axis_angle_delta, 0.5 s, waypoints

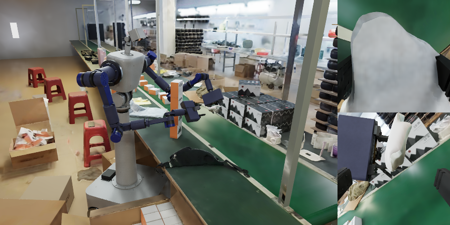R 558 76 728, 59 80 -10, 52 -48 -71, 71. L 646 203 694, 43 -45 -78, 87 -1 49, 60. Camera 933 -1609 1333, -33 88 -34, 94 35 0

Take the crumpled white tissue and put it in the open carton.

right position: 6.2 7.1 -1.1; rotation: 0.56 0.82 -0.13 9.1; gripper: 7.0
left position: 0.0 0.3 -0.2; rotation: 0.54 0.84 0.00 0.7; gripper: 5.5
